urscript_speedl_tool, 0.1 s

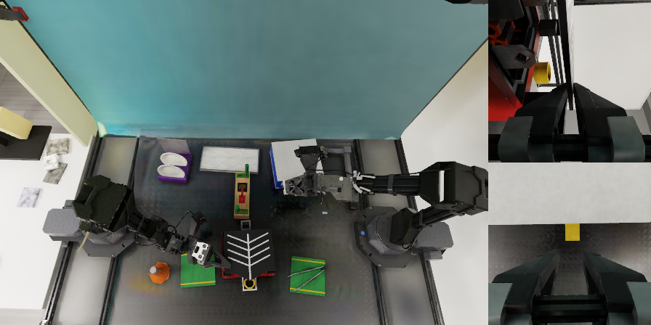R 208 945 371, -5 94 32, 100 2 9, 22. L -46 920 115, 94 0 -33, 0 -100 0, 4. Camera 1034, 1 90 44, 100 -1 0

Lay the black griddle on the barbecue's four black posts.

speedl(in_tool([0.002, -0.001, -0.005, 0.00, 0.00, 0.00]), a=5) # right
rq_move(161) # right
speedl(in_tool([0.000, 0.000, 0.000, 0.00, 0.00, 0.00]), a=5) # left
rq_move(255) # left
